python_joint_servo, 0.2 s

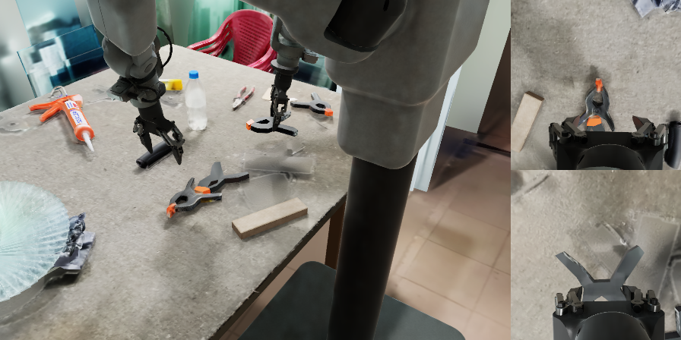R joints 50 53 -128 109 -63 22 -16, 403 -201 81, 15 10 -98, -64 77 -2, 67. L joints 120 56 -51 -100 116 -15 -31, 440 205 163, 1 -18 -98, 100 5 0, 89. Camera -266 825 772, 48 -66 -58, -81 -58 0
right.servo_j([0.877, 0.922, -2.229, 1.906, -1.108, 0.386, -0.280])
right.gripper.move(0.067)
left.servo_j([2.102, 0.977, -0.893, -1.741, 2.031, -0.264, -0.542])
left.gripper.move(0.089)

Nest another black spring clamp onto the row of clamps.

right.servo_j([0.863, 0.991, -2.213, 1.880, -1.220, 0.404, -0.192])
right.gripper.move(0.049)
